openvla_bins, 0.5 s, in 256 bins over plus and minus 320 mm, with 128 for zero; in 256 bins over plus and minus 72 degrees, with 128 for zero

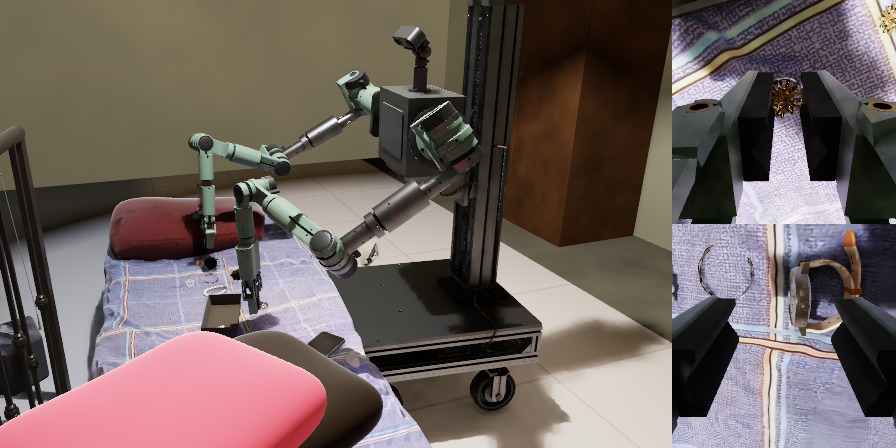R -425 64 1977, 0 98 18, -35 -17 92, 45. L -229 231 1661, 6 94 34, 13 -34 93, 12. Base. Camera 858, 0 -94 -34

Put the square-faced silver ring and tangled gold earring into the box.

128 128 128 128 128 128 156 95 125 133 129 126 132 33 128 128 128
